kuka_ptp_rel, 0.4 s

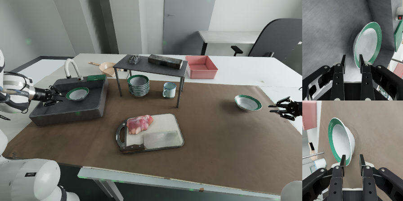R joints -25 16 -15 -123 73 119 -41, 558 -628 73, 58 55 -60, -44 -41 -80, 29. L joints 7 8 28 -130 -73 134 28, 522 697 81, 64 -29 -71, 65 -30 70, 31. Camera -73 3 623, 75 11 -65, 12 -99 -2

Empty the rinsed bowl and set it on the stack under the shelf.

R: PTP_REL {A1 -0.17, A2 -0.02, A3 0.11, A4 -0.06, A5 0.17, A6 -0.07, A7 -0.01}
R: GRIP(29.7)
L: PTP_REL {A1 -0.59, A2 0.08, A3 0.58, A4 -0.03, A5 -0.15, A6 -0.06, A7 0.11}
L: GRIP(30.4)
